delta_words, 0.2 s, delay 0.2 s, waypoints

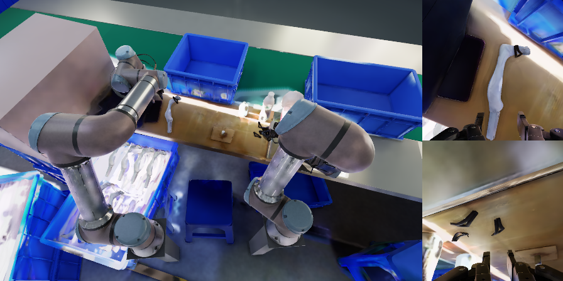R 272 997 692, -60 63 49, -64 -1 -77, 24. L -298 886 828, 24 97 5, 94 -24 22, 45. Camera 1066, -1 85 53, 100 1 0

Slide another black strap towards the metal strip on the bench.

R right 0 tipaway 0 open 1 L left 44 up 91 near 54 tipnear 1 ccw 5 tipleft 3 open 11
